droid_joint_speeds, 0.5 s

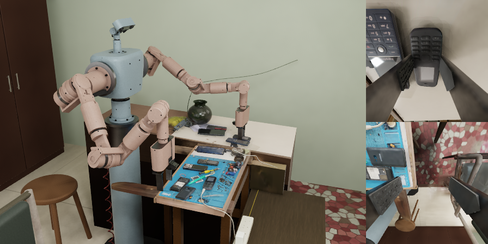R joints -53 65 91 -104 31 139 10, 428 -415 117, 2 1 -100, -2 -100 -1, 82. L joints -150 -105 60 -43 33 96 -165, 580 421 20, 0 -1 -100, 11 99 -1, 43. Camera 948 -1612 858, -32 88 -34, 94 35 0

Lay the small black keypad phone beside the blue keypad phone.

[0.00, 0.00, 0.00, 0.00, 0.00, 0.00, 0.00, 0.00, -0.02, 0.01, -0.02, 0.03, 0.01, -0.01, 0.00, 0.32]
